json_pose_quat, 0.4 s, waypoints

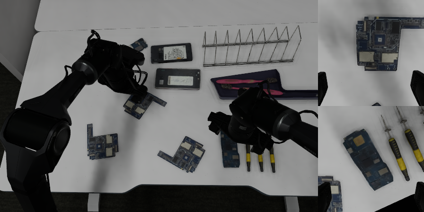R 247 -133 104, 4 -3 -100, -48 -88 1, 93. L 393 178 92, 6 -3 -100, -50 -87 0, 94. Camera -4 4 858, 41 9 -91, 4 -100 -8
{"right": {"position": [0.247, -0.133, 0.104], "rotation": [0.009, 0.969, -0.248, 0.021], "gripper": 0.093}, "left": {"position": [0.393, 0.178, 0.092], "rotation": [0.008, 0.965, -0.259, 0.035], "gripper": 0.094}}

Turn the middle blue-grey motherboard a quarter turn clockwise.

{"right": {"rotation": [0.010, 0.969, -0.247, 0.020], "gripper": 0.094}, "left": {"position": [0.388, 0.184, 0.095], "rotation": [0.008, 0.965, -0.260, 0.026], "gripper": 0.093}}
